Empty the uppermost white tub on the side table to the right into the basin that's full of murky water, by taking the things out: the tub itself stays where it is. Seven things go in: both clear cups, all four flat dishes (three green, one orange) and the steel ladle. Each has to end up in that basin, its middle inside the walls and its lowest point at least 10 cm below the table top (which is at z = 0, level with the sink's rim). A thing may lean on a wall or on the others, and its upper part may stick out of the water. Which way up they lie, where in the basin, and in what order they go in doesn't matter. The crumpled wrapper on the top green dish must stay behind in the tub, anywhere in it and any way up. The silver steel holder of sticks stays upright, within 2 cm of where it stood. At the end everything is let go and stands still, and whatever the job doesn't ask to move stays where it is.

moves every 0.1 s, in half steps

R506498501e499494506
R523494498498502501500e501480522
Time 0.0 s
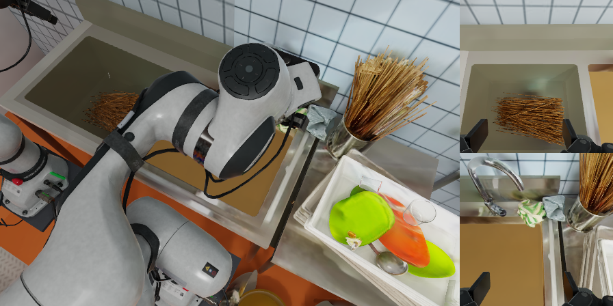C564 R533641340525587542587498452090e443598218 L374642427525588541587498451090e314598289

R549490496494504502500e503458545
R586484492491508504500e511430576
R623478489486510508500e524404611
R660480485483512510500e545384643
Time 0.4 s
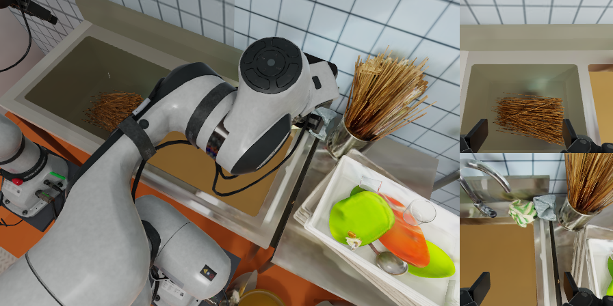C564 R542639337526589538585497448090e443592225 L374642427525588541587498451090e314598289

R688488479481514514500e573374667
R710502468480516517500e602376681
R726518454480516520500e633388683
R738536436481516521500e660408675
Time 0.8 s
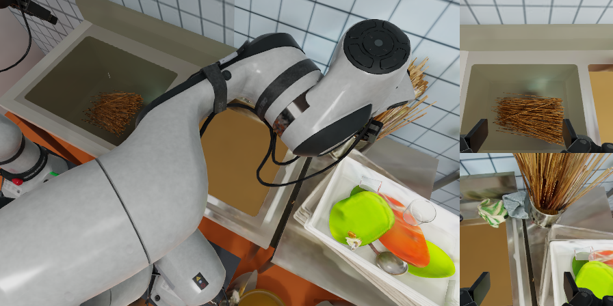C564 R571639329525593528580496441090e453577247 L374642427525588541587498451090e314598289

R739552417482516523500e681432660
R732566400485514523500e695458638
R715578388488512524500e697482611
R692582383491512521500e690502584
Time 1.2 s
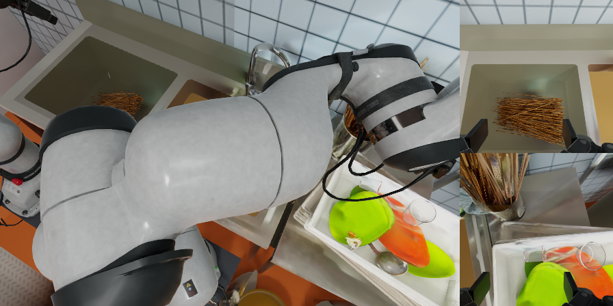C564 R604651312518597518575498434090e477570266 L374642427525588541587498451090e314598289

R666580384494510519500e674518562
R634572395497508517500e648526540
R600556417498504514500e618528526
R566534447500502510500e579522514
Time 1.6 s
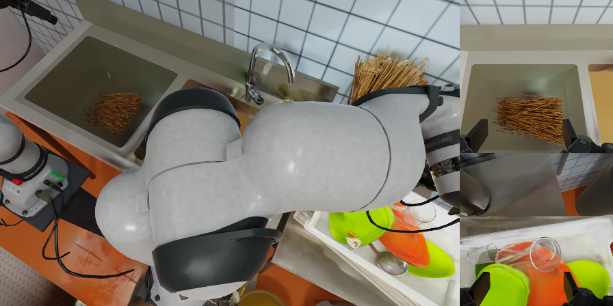C564 R624664294512598513571501430090e498573272 L374642427525588541587498451090e314598289

R536510478502500506500e546514506
R516494501
R504484512505498504500
R499484513505498504500
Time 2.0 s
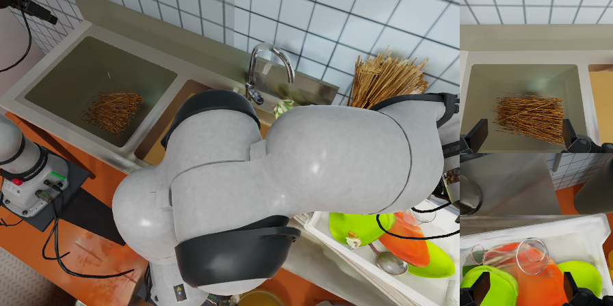C564 R627665292511599512571501430090e503574273 L374642427525588541587498451090e314598289

R499486508505498504500
R501490504
R501496502
hold
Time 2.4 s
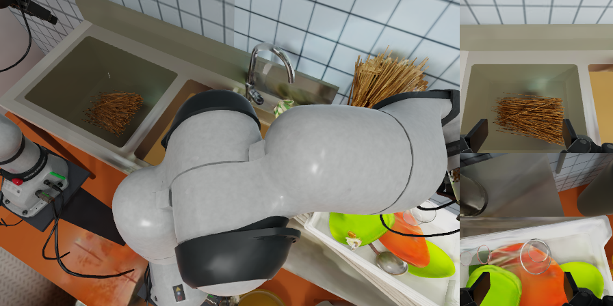C564 R627663293510599514571503430090e503574273 L374642427525588541587498451090e314598289

R501504502
R501504502
R503504500
hold
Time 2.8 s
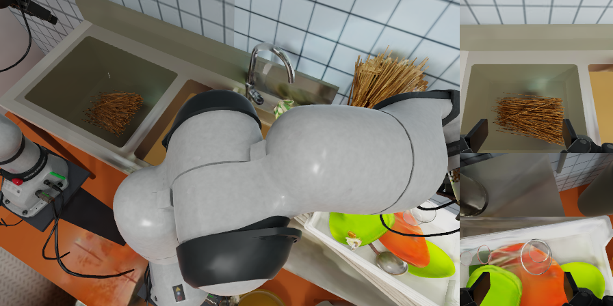C564 R627664293509599514572504430090e503574273 L374642427525588541587498451090e314598289

hold
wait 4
R504526495
R507554490
R511578492
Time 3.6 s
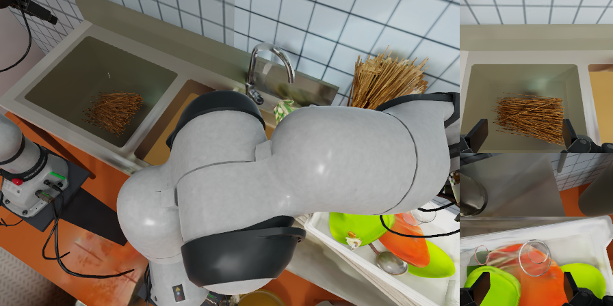C564 R628667293508599515572504430090e505575273 L374642427525588541587498451090e314598289

R514596495
R510588500
R508574504
R505556506
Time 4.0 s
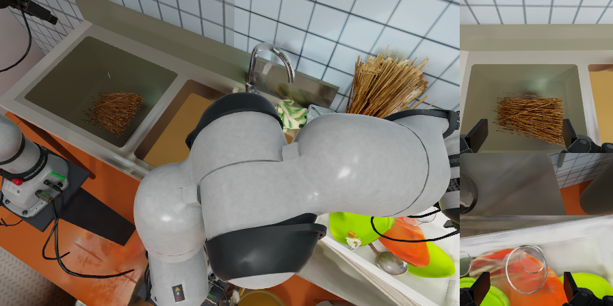C564 R630679292507599514571505430090e510577274 L374642427525588541587498451090e314598289

R501542509
R499534508500500493500
R498532507500500493500
R495526506
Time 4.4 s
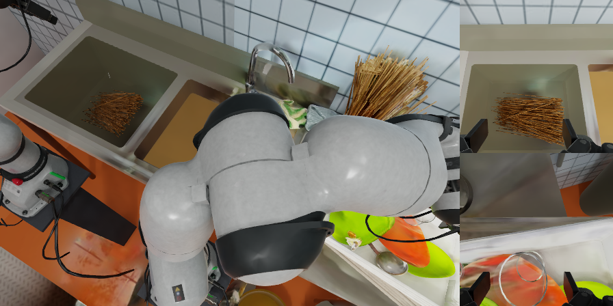C564 R631685293509599514571504430090e513578275 L374642427525588541587498451090e314598289

R495522506
R496514505
R496508505
R496506505
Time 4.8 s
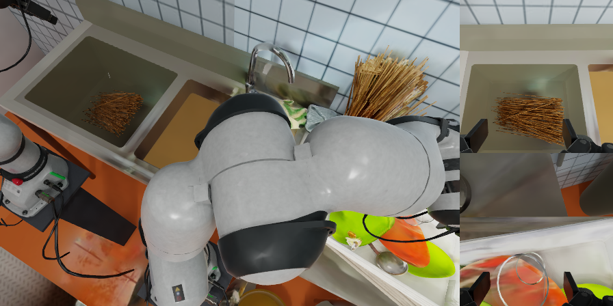C564 R631687293509599514571504430090e513578275 L374642427525588541587498451090e314598289

R495504504
R495504504500500497460
R495504504500500497460
R495504504500500497460
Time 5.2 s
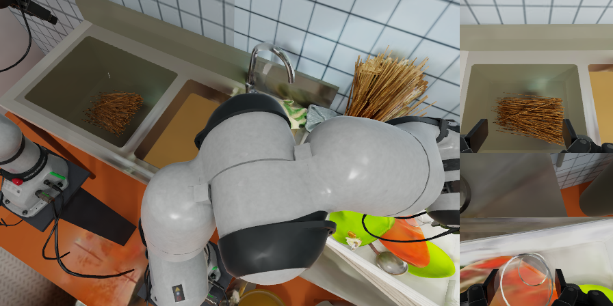C564 R631687293509599514571504430066e513578275 L374642427525588541587498451090e314598289

R495502504500500497460
R495498504499500498460
R494496502500500500460
R493496500500500500460
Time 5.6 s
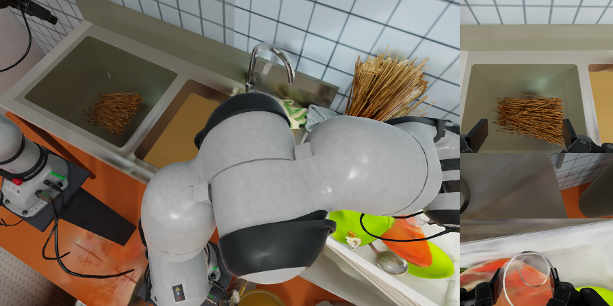C564 R631688294510598515572503430060e513578276 L374642427525588541587498451090e314598289

R494494499
R493494498
R494494499
R496496498
R495474496
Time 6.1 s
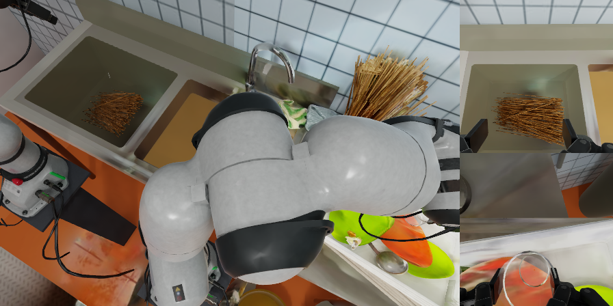C564 R630687294510598515572503430060e512578275 L374642427525588541587498451090e314598289

R495452494
R490422493
R480400490
R475384489
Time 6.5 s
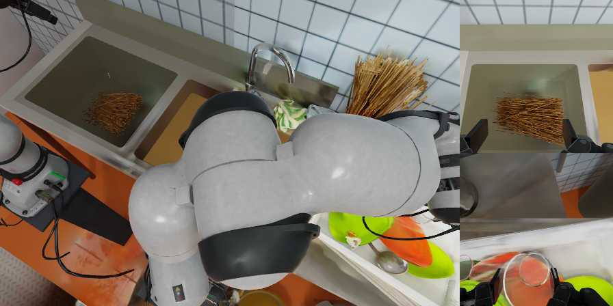C564 R628678294511598516572503430060e507576274 L374642427525588541587498451090e314598289

R472376486
R479410485495500504490
R489448485492502503490
R501484487492502503490
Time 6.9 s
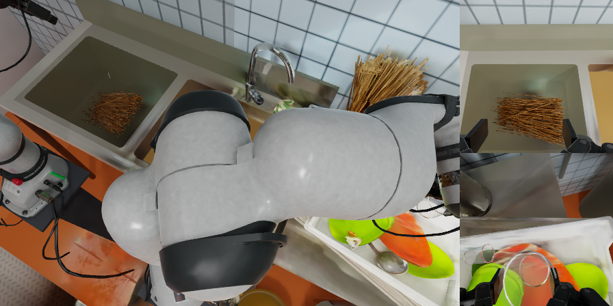C564 R625663293512598518573504431060e500573272 L374642427525588541587498451090e314598289

R506504488491504504490
R507508490491504504490
R507508490491504504490
R510506493494502505490
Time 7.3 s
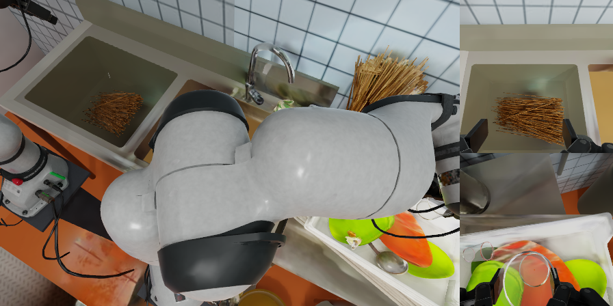C564 R624664292511598516572503431060e499573272 L374642427525588541587498451090e314598289

R511504495
R512502496
R513500498
R509500499
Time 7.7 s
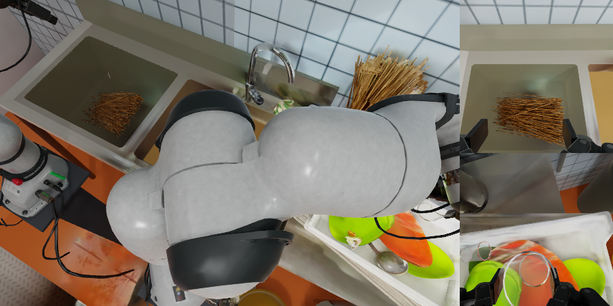C564 R625664292510598514572503430060e501573272 L374642427525588541587498451090e314598289

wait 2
R497498500
R497498500
R496498501
R496498501
R496498501
R497498500
R497498500
R497498500
R473498517
R448498533
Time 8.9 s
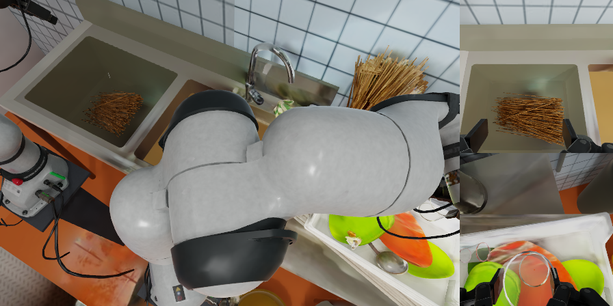C564 R625665292509599514572503430060e501574273 L374642427525588541587498451090e314598289

R423498551498500501490
R427496546
R419494549497498500490
R415494547
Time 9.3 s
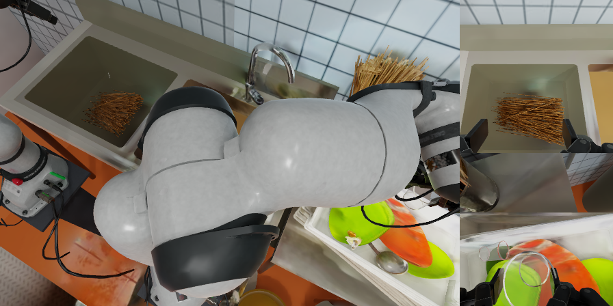C564 R617664300508599513572504431060e496572272 L374642427525588541587498451090e314598289

R409496549
R427498539
R425500540498500497490
R425502543
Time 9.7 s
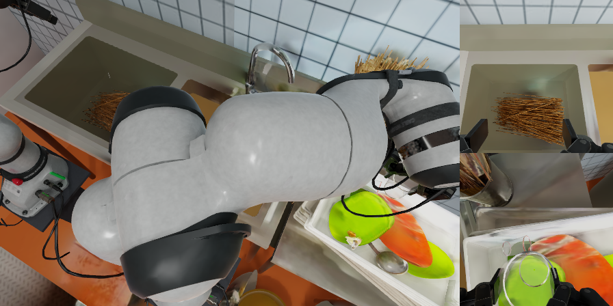C564 R607664306506599512572504431060e488570271 L374642427525588541587498451090e314598289

R418504550496498495490
R432504539
R431506541498498494490
R427508543
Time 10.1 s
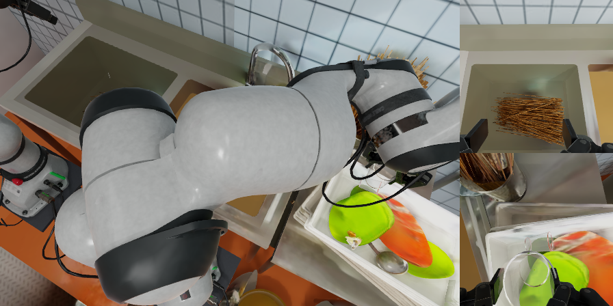C564 R597665313505599511573503432060e482570271 L374642427525588541587498451090e314598289

R419510549499500496490
R434508538
R432510539498500494490
R431512541498500494490
